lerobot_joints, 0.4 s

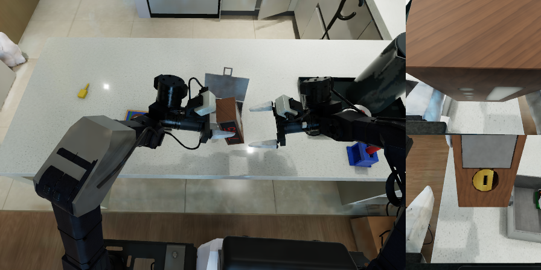R joints 19 119 -72 -2 63 -45, 355 -44 159, -3 95 -31, 100 3 0, 94. L joints -24 116 -64 -27 -60 27, 355 21 179, 4 -97 -23, -100 -4 1, 62. Camera 72 74 691, 43 2 -90, 4 -100 0
{"right_j1.pos": 19.2, "right_j2.pos": 119.2, "right_j3.pos": -72.2, "right_j4.pos": -2.0, "right_j5.pos": 63.3, "right_j6.pos": -45.1, "right_grip.pos": 96, "left_j1.pos": -23.8, "left_j2.pos": 116.1, "left_j3.pos": -63.5, "left_j4.pos": -27.2, "left_j5.pos": -59.7, "left_j6.pos": 27.2, "left_grip.pos": 63}

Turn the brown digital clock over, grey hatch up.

{"right_j1.pos": 19.2, "right_j2.pos": 119.2, "right_j3.pos": -72.2, "right_j4.pos": -2.0, "right_j5.pos": 63.3, "right_j6.pos": -45.2, "right_grip.pos": 97, "left_j1.pos": -24.3, "left_j2.pos": 116.3, "left_j3.pos": -63.8, "left_j4.pos": -27.8, "left_j5.pos": -59.8, "left_j6.pos": 27.5, "left_grip.pos": 21}
